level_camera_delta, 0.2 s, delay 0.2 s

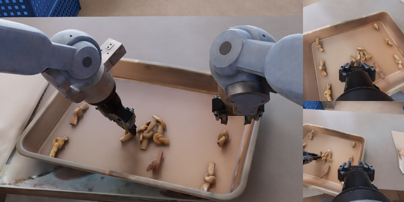R 109 607 559, 5 90 44, 99 -1 -11, 34. L -121 681 624, 21 95 23, 75 0 -66, 20. Camera 705, -7 69 72, 99 11 0

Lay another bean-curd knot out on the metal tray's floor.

R492502501499496500501 L500491499500500500496
